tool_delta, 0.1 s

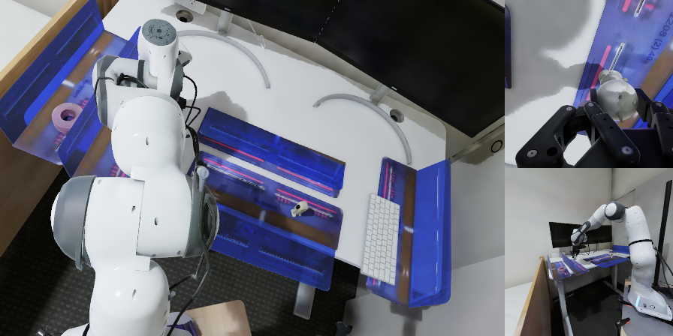R -28 908 698, 0 96 27, -100 1 -1, 47. Camera 994, 25 85 47, 96 -28 0

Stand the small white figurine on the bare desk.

R462432504502502510460
